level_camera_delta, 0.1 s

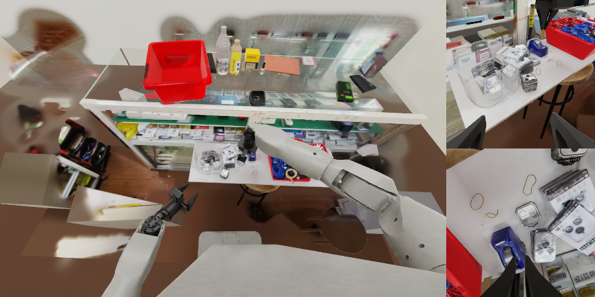R 136 767 416, 1 100 1, -90 0 44, 9. L -150 729 187, 58 34 74, 79 0 -61, 66. Base. Head 0 60. Camera 930, 0 87 50, 100 0 0

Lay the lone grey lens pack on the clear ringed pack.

R505528509501501499499 L500500500500500500499 E500500
